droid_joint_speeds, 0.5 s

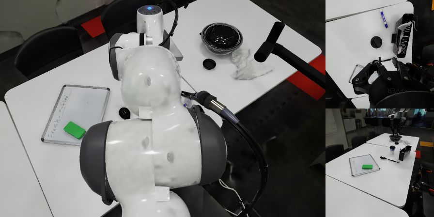R joints -35 24 -2 -99 0 123 -112, 525 -393 273, -1 0 -100, -96 28 1, 45. Camera 74 -67 998, 39 -32 -86, -64 -77 0

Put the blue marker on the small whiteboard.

[-0.31, 0.49, 0.02, 0.36, 0.00, 0.11, -0.78, 0.48]
